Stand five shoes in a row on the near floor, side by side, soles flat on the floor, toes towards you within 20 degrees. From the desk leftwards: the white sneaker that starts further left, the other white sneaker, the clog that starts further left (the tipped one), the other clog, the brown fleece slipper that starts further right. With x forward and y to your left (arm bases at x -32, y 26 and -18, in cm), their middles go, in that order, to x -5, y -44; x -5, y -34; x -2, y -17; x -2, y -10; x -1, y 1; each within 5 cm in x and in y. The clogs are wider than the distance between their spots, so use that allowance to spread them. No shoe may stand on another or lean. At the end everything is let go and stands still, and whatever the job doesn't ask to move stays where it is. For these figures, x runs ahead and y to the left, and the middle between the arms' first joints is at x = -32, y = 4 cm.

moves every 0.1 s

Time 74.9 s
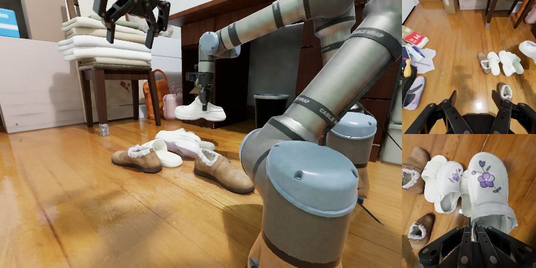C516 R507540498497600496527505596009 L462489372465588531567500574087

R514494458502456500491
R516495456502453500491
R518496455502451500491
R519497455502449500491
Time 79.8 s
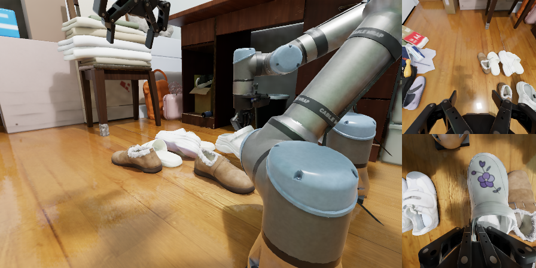C516 R544562446505600505428507431009 L462489372465588531567500574087

R501520500
R501518500
R501519500
R500521500
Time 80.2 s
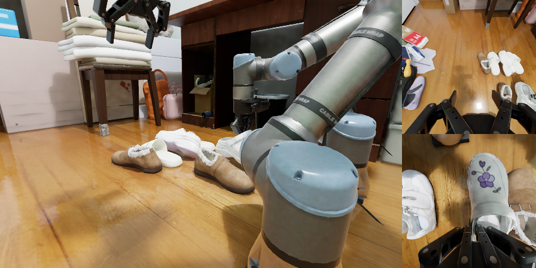C516 R544566446505600505428507431009 L462489372465588531567500574087

R500518500
R500520500
R500521500
R500518500
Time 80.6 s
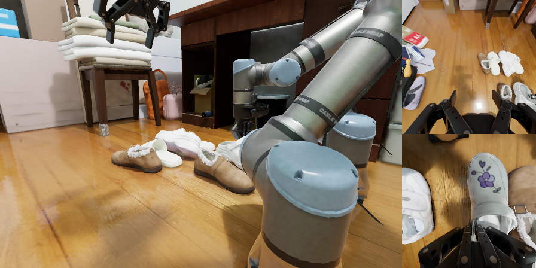C516 R544571446505600505428507431009 L462489372465588531567500574087

R500515500500500499518
R500511500500500499518
R500508500500500499518
R500505500500500500518
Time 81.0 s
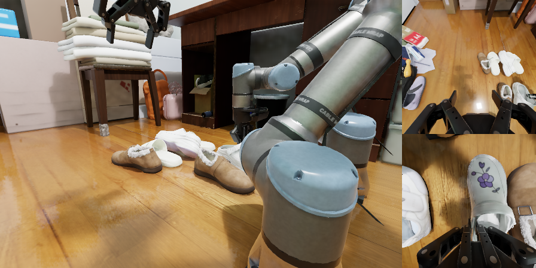C516 R544574446505600505428507431020 L462489372465588531567500574087

R500493500500500500514
R500482499
R499467499
R497454498
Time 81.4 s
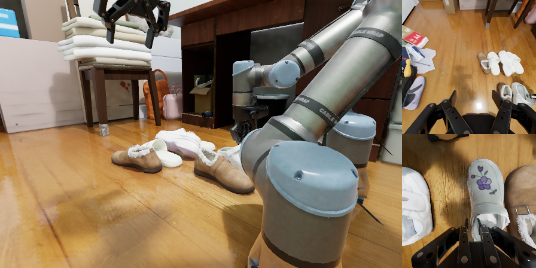C516 R544570446505600505428507431027 L462489372465588531567500574087

R497442498500504500513
R497432498500509500513
R498426498500517500513
R499422498500523500513
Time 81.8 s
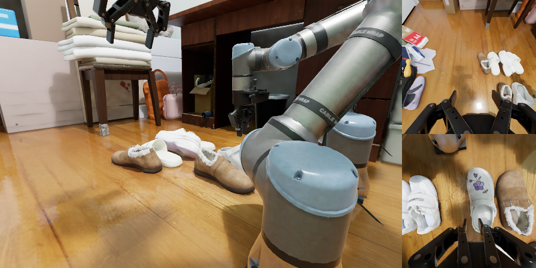C516 R543555445505600505424507436037 L462489372465588531567500574087

R500433499500528500506
R501446499500531500500
R501464500500525500500
R501478500500518500500
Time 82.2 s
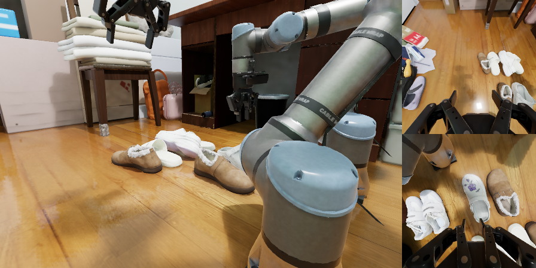C516 R543541445506600504411508455040 L462489372465588531567500574087

R501488500500510500500
R500494500500505500500
R500497500
hold
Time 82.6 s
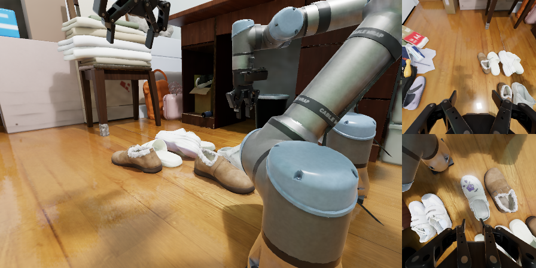C516 R544539445507600504408508461040 L462489372465588531567500574087

hold
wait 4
R499501500499501500500
R497501499499504500500
R493502498497509500500
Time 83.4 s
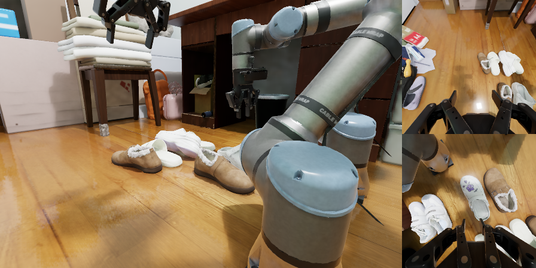C516 R543539445507600503408507462040 L462489372465588531567500574087

R489502498496514501500
R484503497494520501500
R479504497492526501500
R474505497490532501500
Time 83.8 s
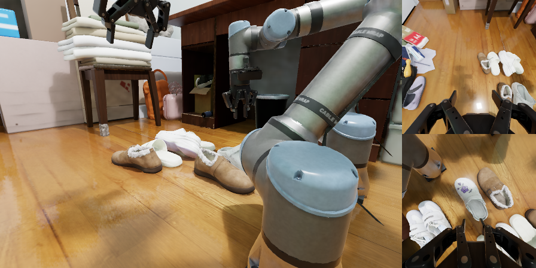C516 R540540444506600497403505476040 L462489372465588531567500574087

R469506498488538501500
R464506499487543500500
R460507501485547499500
R456508504484550498500
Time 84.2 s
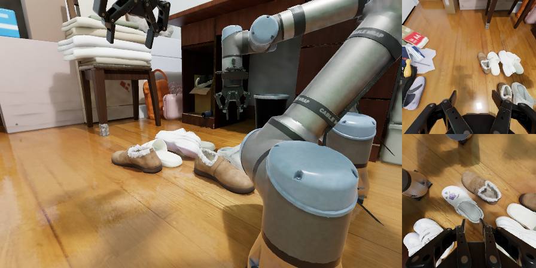C516 R532541444503599485401504510040 L462489372465588531567500574087

R453508508482553497500
R450509512480555496500
R449510516479557495500
R448511520477557493500
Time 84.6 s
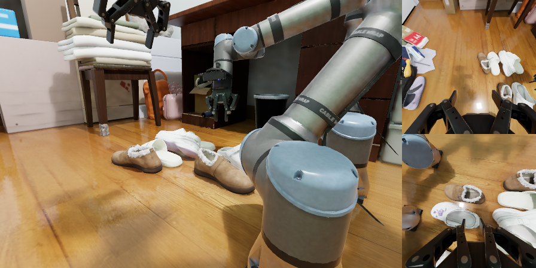C516 R520544446495595470415512551040 L462489372465588531567500574087

R448511524476558492500
R448512529475557491500
R450512533474556490500
R452512537473555489500
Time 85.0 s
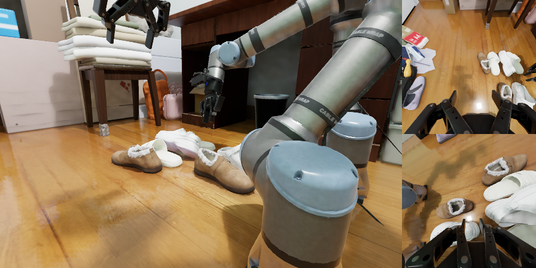C516 R508546452483588456449531580040 L462489372465588531567500574087

R455512540472552488500
R459512542471550488500
R463513544471547488500
R467513544472544488500
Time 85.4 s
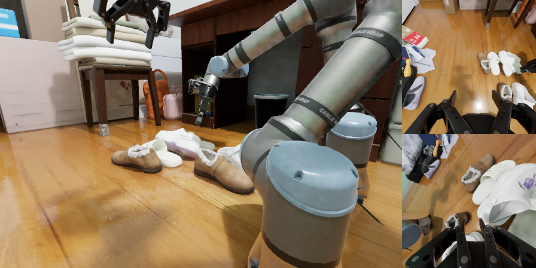C516 R498549462470579446489553584040 L462489372465588531567500574087

R472512543473540489500
R476512542474536490500
R480511539476531491500
R484510535479527492500
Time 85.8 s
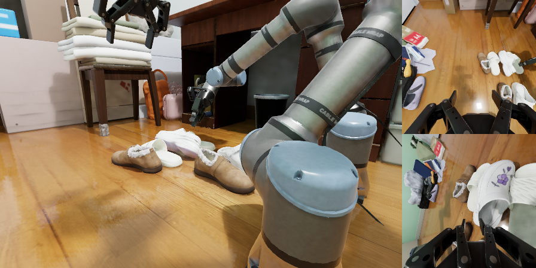C516 R491552472459569441518570569040 L462489372465588531567500574087

R487508530482522493500
R491507524485517494500
R493505518489512496500
R496503511493508497500
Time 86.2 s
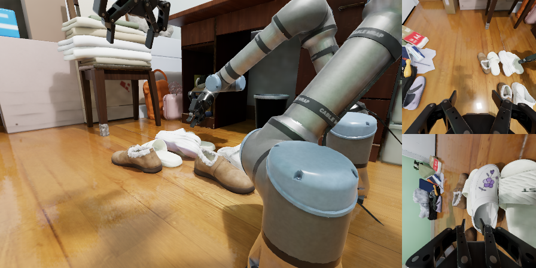C516 R489553478453564439532577556040 L462489372465588531567500574087

R498502507496505498500
R499501503498502499500
R499501501
hold
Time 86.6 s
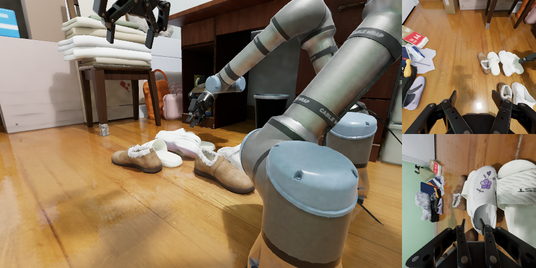C516 R488554480452563439534578553040 L462489372465588531567500574087

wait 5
R497504497
R494508494499500501500
R494508494
R493511491
R492513489498500501500
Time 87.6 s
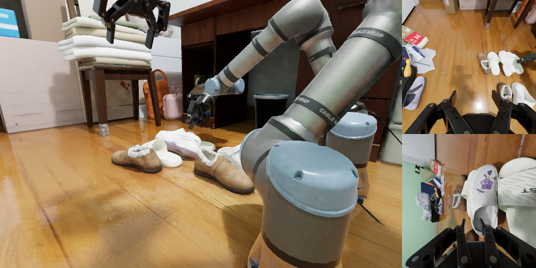C516 R487556478451562438534578552040 L462489372465588531567500574087

R493511491
R492512489
R491512488498500501500
R493510490
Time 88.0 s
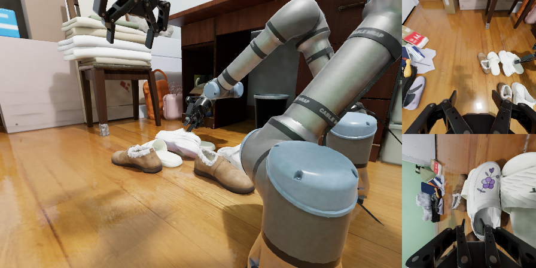C516 R485558476451561437533579551040 L462489372465588531567500574087

R492511489
R491512488
R493510490
R492511489
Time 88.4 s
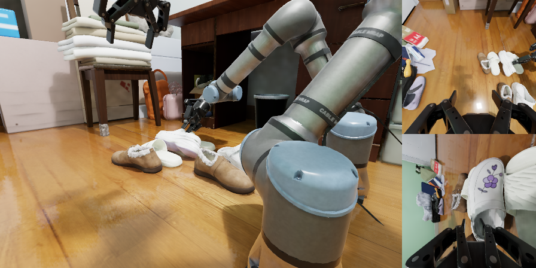C516 R483561473451560437533580550040 L462489372465588531567500574087

R491512488
R493509490
R492511489
R491511488
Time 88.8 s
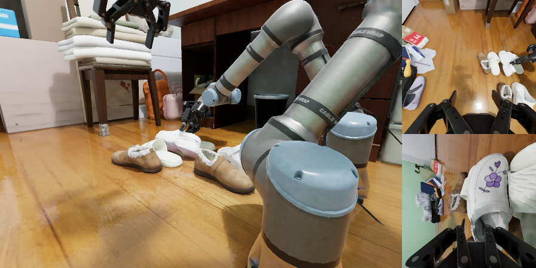C516 R481563471451560437533580550040 L462489372465588531567500574087

R493510490
R494508491500500500460
R496507493500500500460
R498505495500500500460
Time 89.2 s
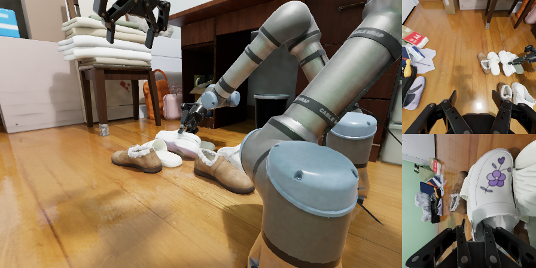C516 R479565469451560437533580550035 L462489372465588531567500574087

R499503497
R500502498500500500470
R500501499500500500485
R500496499500500500488
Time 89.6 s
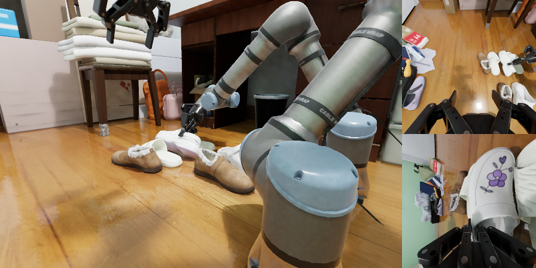C516 R479566468451560437533580550011 L462489372465588531567500574087

R500491500500500500488
R500477500500500500489
R500463500
R499451501
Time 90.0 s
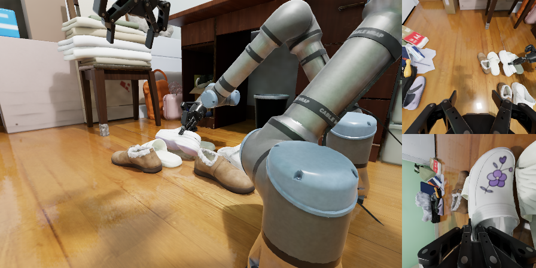C516 R479562468451560437533580550011 L462489372465588531567500574087

R499444501
R500441501
R500439501
R500449501
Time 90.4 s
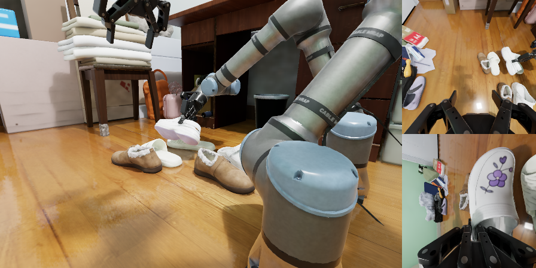C516 R479549468451560437533580550011 L462489372465588531567500574087

R500459501
R500472501
R500482501
R500489501
